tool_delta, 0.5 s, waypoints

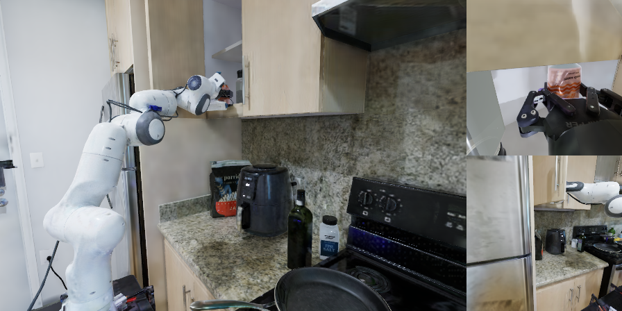R -47 -160 1375, 36 8 93, -93 1 36, 73. Camera 552, 0 13 99, 100 2 0

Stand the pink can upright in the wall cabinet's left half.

R505495494503501502460
